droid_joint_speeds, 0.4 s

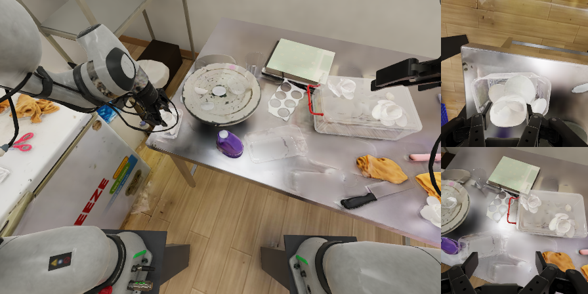R joints -5 -64 -5 -160 -1 123 -9, 344 -355 382, 47 1 -88, 0 -100 0, 90. L joints 14 10 -18 -139 -24 144 -65, 474 218 70, -5 -27 -96, 98 -17 0, 55. Camera 52 -16 688, 44 3 -90, 3 -100 -2

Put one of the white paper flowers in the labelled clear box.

[0.00, 0.00, 0.00, 0.00, 0.00, 0.00, 0.00, 0.00, -0.02, 0.05, -0.01, 0.00, 0.00, 0.06, -0.01, 0.83]
